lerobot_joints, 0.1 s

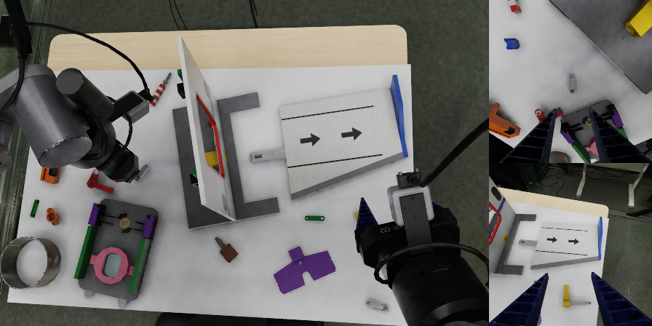R joints 8 -101 58 -138 52 39 32, 244 -319 201, 72 19 -67, 26 -97 0, 60. L joints -40 32 -48 -95 43 92 71, 312 126 89, 0 0 -100, -60 -80 0, 47. Camera 155 -203 856, 21 13 -97, 3 -99 -13
{"right_j1.pos": 7.8, "right_j2.pos": -101.0, "right_j3.pos": 57.7, "right_j4.pos": -137.9, "right_j5.pos": 52.4, "right_j6.pos": 39.2, "right_j7.pos": 31.6, "right_grip.pos": 58, "left_j1.pos": -40.4, "left_j2.pos": 31.9, "left_j3.pos": -48.1, "left_j4.pos": -94.5, "left_j5.pos": 43.1, "left_j6.pos": 92.1, "left_j7.pos": 70.6, "left_grip.pos": 45}

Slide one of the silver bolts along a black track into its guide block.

{"right_j1.pos": 7.8, "right_j2.pos": -101.0, "right_j3.pos": 57.7, "right_j4.pos": -137.9, "right_j5.pos": 52.4, "right_j6.pos": 39.2, "right_j7.pos": 31.6, "right_grip.pos": 58, "left_j1.pos": -40.4, "left_j2.pos": 31.7, "left_j3.pos": -48.4, "left_j4.pos": -94.5, "left_j5.pos": 43.0, "left_j6.pos": 92.2, "left_j7.pos": 70.5, "left_grip.pos": 44}
